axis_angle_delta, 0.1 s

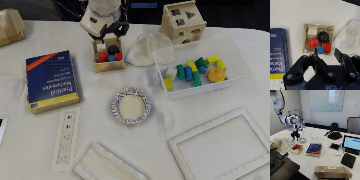R 471 42 162, -24 -7 -97, -22 97 -1, 51. Camera 986 145 749, -46 -1 -89, -1 100 -1

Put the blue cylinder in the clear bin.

position: 1.7 -0.4 -5.1; rotation: -0.96 -0.12 0.24 1.4; gripper: 5.1
